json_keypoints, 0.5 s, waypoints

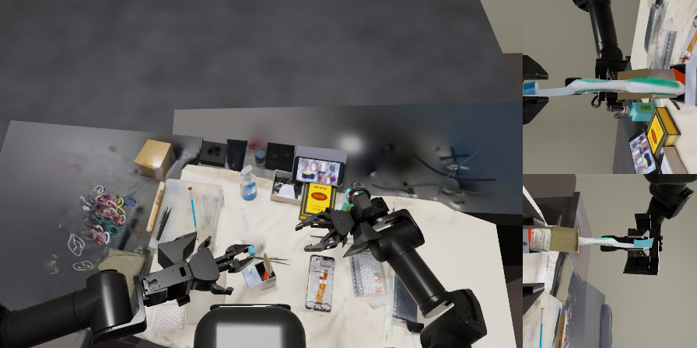R 379 -143 183, -29 96 1, 96 29 -1, 51. L 306 0 296, 37 -90 -24, 92 38 -1, 16. Camera 48 -14 1179, 46 -2 -89, -4 -100 1
{"right": {"points": [414.0, -257.9, 182.0, 344.6, -153.8, 182.9, 412.8, -132.8, 182.4]}, "left": {"points": [261.8, 107.4, 325.1, 322.9, 6.7, 296.2, 289.7, -7.2, 296.6]}}

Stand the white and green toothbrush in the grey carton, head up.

{"right": {"points": [414.0, -258.0, 182.1, 344.7, -153.8, 182.9, 412.7, -132.8, 182.4]}, "left": {"points": [274.9, 75.9, 301.2, 329.3, -28.0, 274.0, 310.8, -35.8, 274.3]}}
